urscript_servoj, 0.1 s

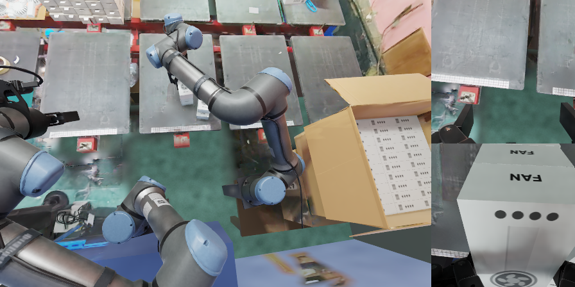R joints -60 -135 -59 -102 104 24, 603 -43 101, -50 -1 -87, 2 -100 0, 68. L joints -46 -54 -111 -85 71 40, 373 363 409, 45 -2 -89, 0 -100 2, 88. Camera 79 3 986, 21 -15 -97, -22 -97 11
servoj([-1.0507, -2.3587, -1.0306, -1.7883, 1.8104, 0.4225]) # right
rq_move(57) # right
servoj([-0.7942, -0.9493, -1.9414, -1.4846, 1.2389, 0.7048]) # left
rq_move(0) # left

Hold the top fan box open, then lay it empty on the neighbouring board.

servoj([-1.0507, -2.3530, -1.0181, -1.8068, 1.8104, 0.4225]) # right
rq_move(174) # right
